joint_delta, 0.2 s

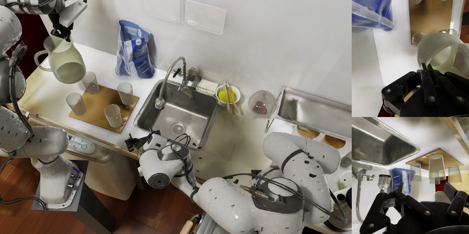R joints -16 -61 104 -134 -7 167 90, 151 119 165, 80 32 -50, -38 93 0, 89. L joints 4 -13 -6 -120 0 110 -70, 500 457 368, 5 1 -100, -92 39 -4, 7. Camera -428 -56 1222, 53 2 -85, 4 -100 0

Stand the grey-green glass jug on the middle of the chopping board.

L497459473459479495358493
